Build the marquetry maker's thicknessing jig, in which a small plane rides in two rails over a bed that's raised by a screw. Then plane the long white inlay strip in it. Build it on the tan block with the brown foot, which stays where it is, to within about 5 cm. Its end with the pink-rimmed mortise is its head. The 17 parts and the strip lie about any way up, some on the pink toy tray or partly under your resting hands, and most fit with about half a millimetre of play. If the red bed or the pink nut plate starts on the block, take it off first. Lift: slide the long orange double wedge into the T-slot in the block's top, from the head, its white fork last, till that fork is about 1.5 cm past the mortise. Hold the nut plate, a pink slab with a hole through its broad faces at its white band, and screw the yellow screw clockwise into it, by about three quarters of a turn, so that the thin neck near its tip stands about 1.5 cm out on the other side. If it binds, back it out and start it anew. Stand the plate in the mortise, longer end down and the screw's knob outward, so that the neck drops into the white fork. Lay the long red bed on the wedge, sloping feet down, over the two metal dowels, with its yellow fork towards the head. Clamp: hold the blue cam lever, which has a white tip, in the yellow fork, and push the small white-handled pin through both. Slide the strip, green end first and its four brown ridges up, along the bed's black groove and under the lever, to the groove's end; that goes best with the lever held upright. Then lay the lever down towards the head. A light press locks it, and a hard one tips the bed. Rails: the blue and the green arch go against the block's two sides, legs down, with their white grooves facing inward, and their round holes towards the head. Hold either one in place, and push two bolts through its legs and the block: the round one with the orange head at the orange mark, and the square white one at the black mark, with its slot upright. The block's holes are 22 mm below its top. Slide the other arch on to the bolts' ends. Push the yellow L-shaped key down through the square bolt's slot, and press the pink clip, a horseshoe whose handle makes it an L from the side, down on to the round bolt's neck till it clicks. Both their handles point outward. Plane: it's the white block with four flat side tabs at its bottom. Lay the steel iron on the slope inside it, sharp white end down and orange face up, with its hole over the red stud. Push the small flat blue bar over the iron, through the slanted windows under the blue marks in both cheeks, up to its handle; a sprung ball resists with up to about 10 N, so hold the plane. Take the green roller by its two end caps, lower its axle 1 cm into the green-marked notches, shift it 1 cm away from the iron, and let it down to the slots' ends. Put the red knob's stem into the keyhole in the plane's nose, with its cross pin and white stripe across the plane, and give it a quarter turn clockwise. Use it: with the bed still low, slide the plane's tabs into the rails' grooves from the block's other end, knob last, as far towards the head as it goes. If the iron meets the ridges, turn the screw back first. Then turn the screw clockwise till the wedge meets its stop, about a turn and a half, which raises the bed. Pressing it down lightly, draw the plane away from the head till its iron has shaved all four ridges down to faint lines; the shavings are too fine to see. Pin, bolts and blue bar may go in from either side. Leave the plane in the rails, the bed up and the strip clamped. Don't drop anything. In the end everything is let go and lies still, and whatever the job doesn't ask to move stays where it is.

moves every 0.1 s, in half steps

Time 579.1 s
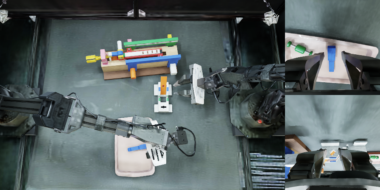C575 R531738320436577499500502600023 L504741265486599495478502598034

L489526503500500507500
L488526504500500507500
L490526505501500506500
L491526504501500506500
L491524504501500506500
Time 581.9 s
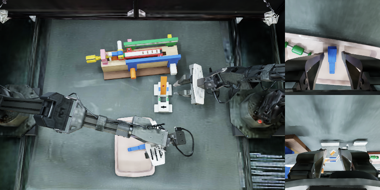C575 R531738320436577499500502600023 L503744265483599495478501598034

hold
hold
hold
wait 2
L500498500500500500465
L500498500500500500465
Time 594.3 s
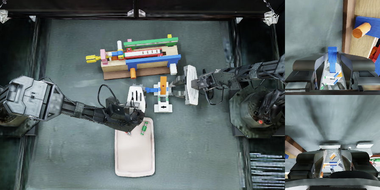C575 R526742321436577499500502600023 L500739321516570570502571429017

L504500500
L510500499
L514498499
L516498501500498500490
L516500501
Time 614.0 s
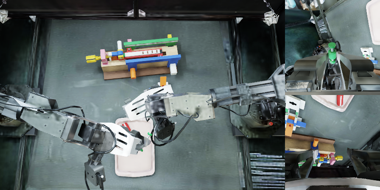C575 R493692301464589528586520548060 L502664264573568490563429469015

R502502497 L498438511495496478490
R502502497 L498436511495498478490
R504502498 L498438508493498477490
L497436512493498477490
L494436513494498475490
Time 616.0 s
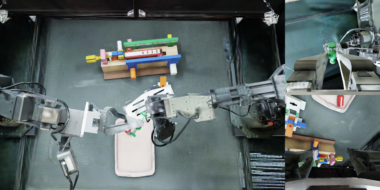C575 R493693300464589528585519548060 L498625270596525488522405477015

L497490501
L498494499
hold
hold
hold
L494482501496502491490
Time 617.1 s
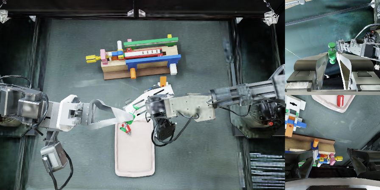C575 R493693300464589528585519548060 L494612271599507486504402479015

L479460504501504479490
L477464502504504479490
L476476497505508480490
L477490488505512480490
L477500488508512479490
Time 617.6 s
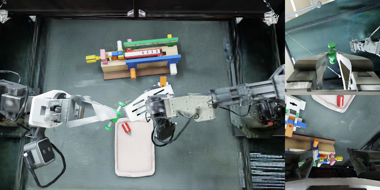C575 R493693300464589528585519548060 L488604270597490479485404476015

L479506489509512477490
L504522517508506484490
L529536544504498493490
L532534543
L538540549500492507490
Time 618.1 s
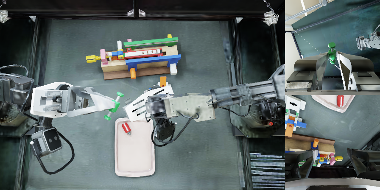C575 R493693300464589528585519548060 L488606276596480479474407475015

L542542554501490510490
L549550570502486513490
L537540554501488510490
L533538553501488510490
L530542561498488511490
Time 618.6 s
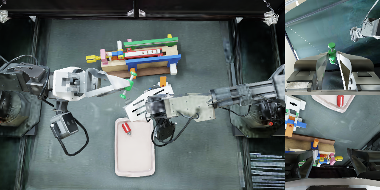C575 R493693300464589528585519548060 L494611288598483488481405474015

L533544577496484510490
L527538559498488508490
L525542558498490508490
L522546563498490508490
L523550580495486509490
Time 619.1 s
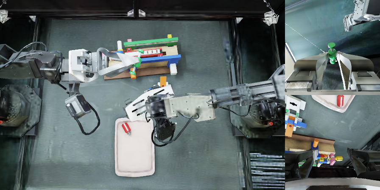C575 R493693300464589528585519548060 L497616302599486497486404474015

L519542561496490507490
L516546557496494507490
L514554561498494508490
L514558577498492508490
L511548558496494507490
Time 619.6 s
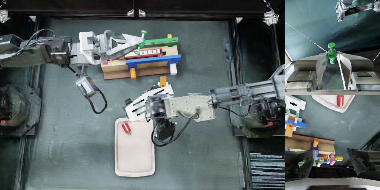C575 R493693300464589528585519548060 L499623316599489503490404475015

L510556548496498507490
L511570547496502507490
L511580558495502509490
L508564547496502507490
L506570532495506509490
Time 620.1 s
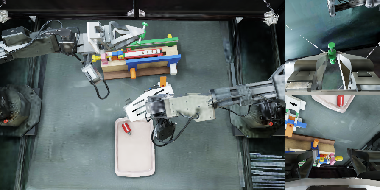C575 R493693300464589528585519548060 L500634326600492502492403476015

L509582520494512510490
L510596522493514512490
L507576519494510510490
L505576508492514509490
L506586494489518510490
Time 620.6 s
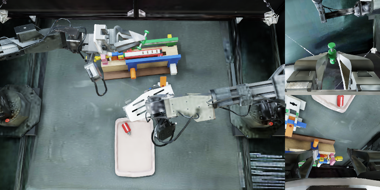C575 R493693300464589528585519548060 L500648328600497491495402480015

L505598491488522512490
L503576495490516508490
L500574488489516507490
L501582479486518510490
L500592474484522511490
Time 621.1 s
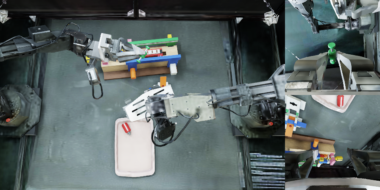C575 R493693300464589528585519548060 L501664324597501476498401487015

L500566481489516507490
L496566479486516508490
L493572470485520509490
L492582464482524510490
L487582459482524510490
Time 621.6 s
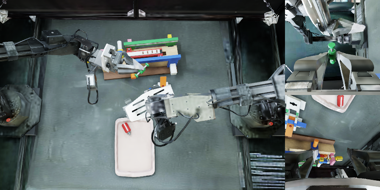C575 R493693300464589528585519548060 L500677317592503461501400496015

L486580458479524511490
L484576457480524509490
L482568456480522509490
L482560461483518508490
L485550463484516507490
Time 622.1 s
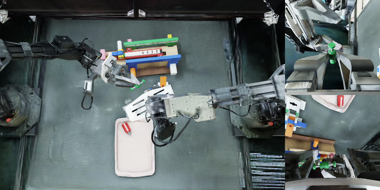C575 R493693300464589528585519548060 L496690309584501446507401508015

L488544467487514506490
L488534469490512505490
L491530473492510505490
L490528478492508505490
L490526478492506505490
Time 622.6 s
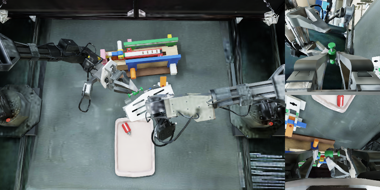C575 R493693300464589528585519548060 L495694305580500440509401513015

L490522478493506503490
L492524479493506503490
L491524480493506503490
L493520484495506504490
L494516487495504504490
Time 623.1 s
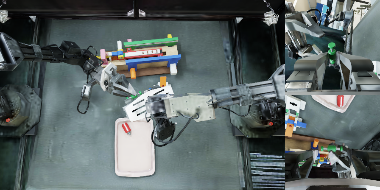C575 R493693300464589528585519548060 L493697302578498437511402516015

L496512491
L498510492
L498510492
L498508492
L498508492
L498510492
L498508492
L498508492
L496508491
L498508492
L498510492
L496508491
L498510492
L498508492
L498510492
L496508491
L498508492
L498508492
L498508492
L498508492
L496508491
L498510492
L497508493
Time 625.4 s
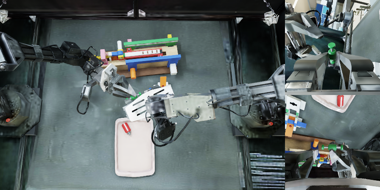C575 R493693300464589528585519548060 L493697302577498437511402516015

L498508496
L498506496
L498506496
L498506496
L498506496
L498506496
L498506496
L499506497
L501502498
hold
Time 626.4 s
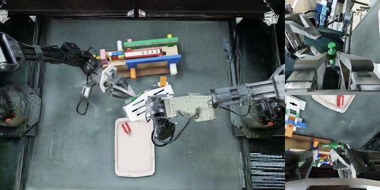C575 R493693300464589528585519548060 L493698301577498437512402517015

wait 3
R496510502498502503500
R491518506494504506500
R493516507495504504500
R494516510
R494518513
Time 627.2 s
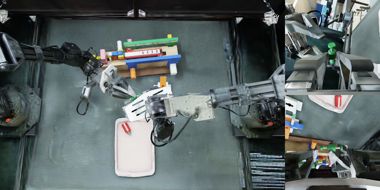C575 R492695300461589526585523548060 L493698301577498437512402517015

R493522512
R494522513
R493524512
R493526512
R493530512
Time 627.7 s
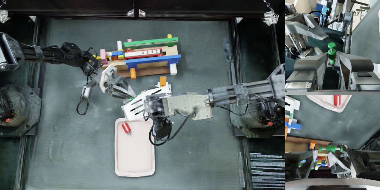C575 R491697301461588526584524548060 L493698301577498437512402517015

R495526511
R496522510
R499516509
R499516509
R499514509
R499514509
R499514509
R499514509
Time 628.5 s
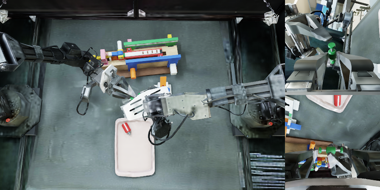C575 R490698301461588526585524548060 L493698301577498437512402517015

R499514509
R499512509
R500508504
R501504503
hold
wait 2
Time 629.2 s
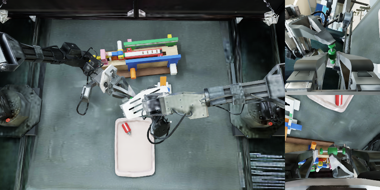C575 R490699302462589526585523547060 L493698301577498437512402517015

R500502500500502500460
R500502500500502500460
R500502500500500500460
R500502500500500500460
R500502500500500500460
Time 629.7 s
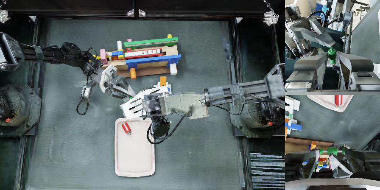C575 R490700302462589526586523546051 L493698301577499437512402517015

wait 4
L500498500501500498516
L500498500501500498516
L500500500500500500513
hold
hold
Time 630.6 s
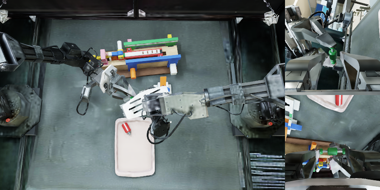C575 R490700302462589526586523546051 L493698301577498437512402517029

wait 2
L482502515
L465502530
L452498548502494501500
L446492561504488500500
R511514509496506495490 L451484568507478500500
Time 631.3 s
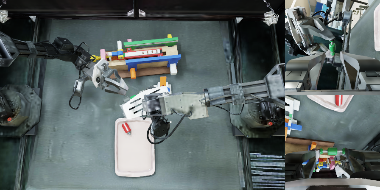C575 R490700302462589526586523546051 L485698308579499439513402517029

R523528519490512489490 L456480576509470501500
R522526518492510490490 L469484554506476501500
R531538522490514486490 L474488557508474502500
R544554520485516482490 L476492562510470504500
R541552521486516484490 L478492562510470504500
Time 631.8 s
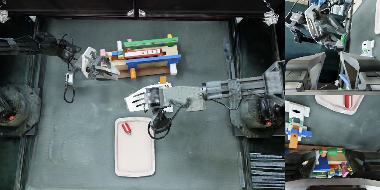C575 R497708307473594522592518535051 L479695320590504456511402514029

R546556521484516483490 L480494558508472502500
R549560516483516482490 L481496554507474504500
R545558514483516485490 L483496551507476504500
R547560512483516485490 L483498555509474505500
R550564510483516485490 L482498559509472505500
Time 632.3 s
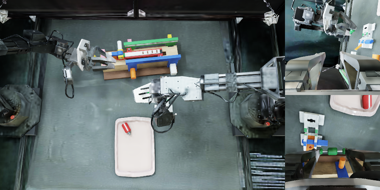C575 R507719311486598513597511520051 L476694331596509472512401511029

R550562510483516485490 L482498559509472505500
R551564505483518485490 L478498566509470505500
R551566505483518485490 L474498576509466508500
R543556503487514487490 L477500568507470507500
R537546501489512491490 L475500571507468507500
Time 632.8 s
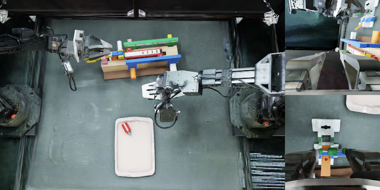C575 R516732313497600504600503506051 L472694344599515494515401507029

R532540498491510492490 L471500578508464510500
R523530498493508493490 L473500566506470509500
R513518498496504495490 L470498568506470509500
R507510497 L465498575506466509500
R507506497 L468498567506470509500
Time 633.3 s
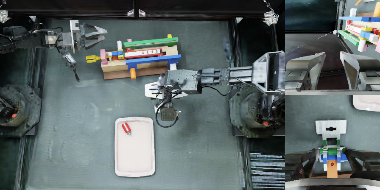C575 R519736314499600501600501502051 L467694358596521517520402506029

R507506497 L464498570505468510500
R504504498 L461496575505466510500
R504504498 L464494567505470508500
R504504498 L460492569504468509500
R504504498 L456486576504464509500
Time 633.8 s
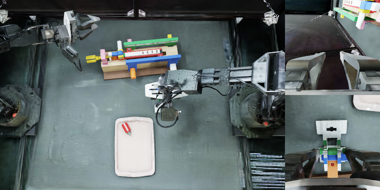C575 R519736314499600501600501502051 L460695370588528538526404509029

R504504498 L462486566505470508500
R504504498 L456484567504468509500
R504504498 L449486572501466510500
R504504498 L455486562502470508500
R504504498 L451486561499468509500
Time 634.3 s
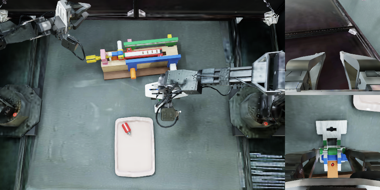C575 R519736313500600500600500502051 L451694383575535556531406516029

R503502499 L444486564498464511500
R504502498 L454486552498472508500
R504502498 L448486550495470509500
R503502499 L438484556493464512500
L450486542495472509500
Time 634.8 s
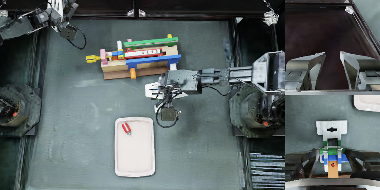C575 R520736313500600500600500502051 L440694392557544569535410528029

L446486537493470507500
L438486539490466508500
L430486537484462511500
L427490530481460512500
L433494517473462509500
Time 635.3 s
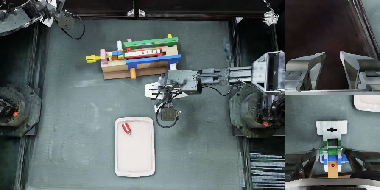C575 R520736313500600500600500502051 L427694397534557575534418547029

L437492511473464509500
L444492499471468508500
L449492487469470509500
L458492477465474507500
L466490467463478507500
